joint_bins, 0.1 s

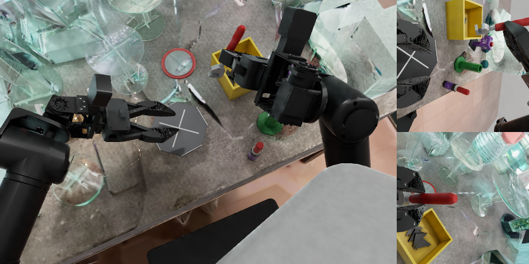R joints -7 -3 -1 -133 -82 57 -75, 498 -157 218, 78 3 -63, -29 -86 -41, 18. L joints -44 41 -54 -88 31 17 -68, 421 17 140, -21 -86 -47, -98 17 14, 39. Camera 171 56 836, 28 -12 -95, -38 -92 0

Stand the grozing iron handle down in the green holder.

131 123 131 127 125 115 129 0 135 124 137 133 137 129 128 110
